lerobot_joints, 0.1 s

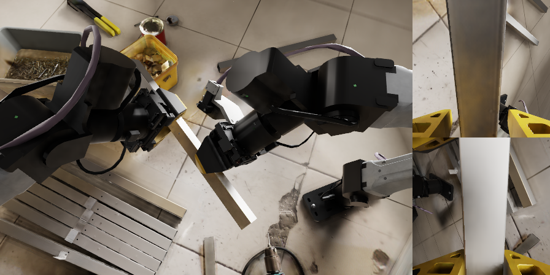R joints 57 73 68 -45 -23 56, 129 -79 232, -1 71 -71, 16 -70 -70, 22. L joints -59 105 99 -41 13 -78, 231 -47 230, 17 -68 -72, 18 -69 70, 41. Camera 0 -12 683, 36 -17 -92, -36 -93 3
{"right_j1.pos": 57.2, "right_j2.pos": 73.4, "right_j3.pos": 67.8, "right_j4.pos": -44.8, "right_j5.pos": -22.5, "right_j6.pos": 56.0, "right_grip.pos": 24, "left_j1.pos": -58.6, "left_j2.pos": 105.3, "left_j3.pos": 98.9, "left_j4.pos": -40.8, "left_j5.pos": 12.8, "left_j6.pos": -78.0, "left_grip.pos": 43}

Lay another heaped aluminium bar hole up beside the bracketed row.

{"right_j1.pos": 57.2, "right_j2.pos": 73.4, "right_j3.pos": 67.8, "right_j4.pos": -44.8, "right_j5.pos": -22.5, "right_j6.pos": 56.0, "right_grip.pos": 0, "left_j1.pos": -58.6, "left_j2.pos": 105.3, "left_j3.pos": 98.9, "left_j4.pos": -40.8, "left_j5.pos": 12.8, "left_j6.pos": -78.0, "left_grip.pos": 38}
